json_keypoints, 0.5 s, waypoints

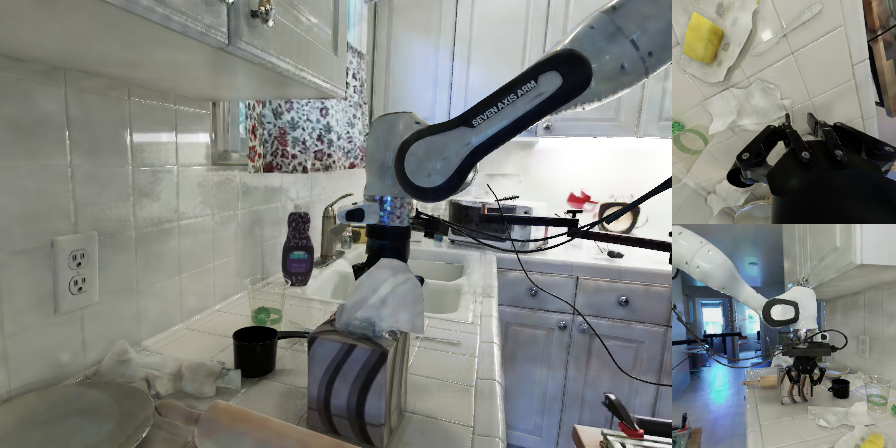R 492 -125 86, 0 0 -100, -84 54 0, 36. Camera 433 566 356, 21 -97 -15, -98 -21 3
{"arm": {"points": [492.0, -125.3, 205.7, 516.0, -140.5, 85.8, 468.8, -110.3, 85.6]}}

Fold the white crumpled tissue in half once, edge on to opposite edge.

{"arm": {"points": [503.3, -126.1, 142.3, 524.7, -139.9, 22.4, 482.6, -112.4, 22.3]}}
